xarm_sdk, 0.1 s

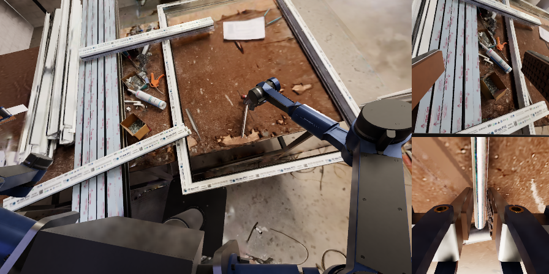R 675 -287 43, 31 15 -94, 4 98 18, 13. L 314 523 447, 78 0 -62, 29 -89 36, 75. Camera 142 -175 874, 34 12 -93, 14 -99 -7
right.set_servo_cartesian([675.4, -287.2, 43.0, 169.4, 17.2, 174.3])
right.set_gripper_position(152)
left.set_servo_cartesian([313.9, 522.7, 447.0, 149.8, -44.1, 40.3])
left.set_gripper_position(844)

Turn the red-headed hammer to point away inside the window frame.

right.set_servo_cartesian([675.1, -287.2, 31.8, 169.7, 17.0, 174.9])
right.set_gripper_position(0)
left.set_servo_cartesian([314.0, 522.4, 447.3, 149.7, -44.0, 40.4])
